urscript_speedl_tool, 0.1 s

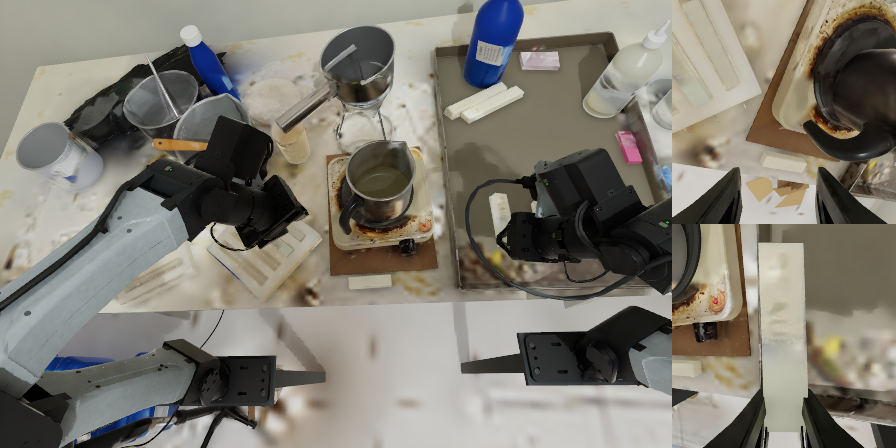R 202 588 203, -29 90 32, 95 31 -1, 22. L -151 552 243, 29 93 23, 82 -36 45, 45. Camera 727, -13 92 38, 99 14 0

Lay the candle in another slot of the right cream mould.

speedl(in_tool([-0.027, -0.131, -0.021, 0.27, 0.01, 0.07]), a=5) # right
rq_move(231) # right
speedl(in_tool([-0.031, 0.059, -0.046, -0.25, -0.09, 0.24]), a=5) # left
rq_move(136) # left
